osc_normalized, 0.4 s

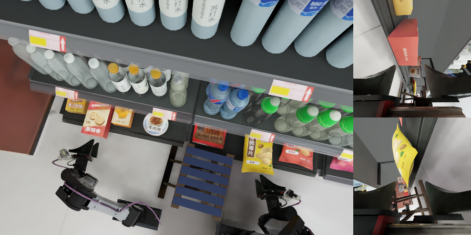R 290 -297 42, 93 24 -28, -26 -11 -96, 87. L 278 553 51, 99 8 -6, 6 -4 100, 87. Camera 218 113 1262, 23 5 -97, 22 -97 0

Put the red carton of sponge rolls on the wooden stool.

[-0.002, -0.001, -0.006, 0.015, -0.009, -0.019, -1.00, -0.001, 0.023, -0.025, -0.034, -0.021, 0.016, -1.00]
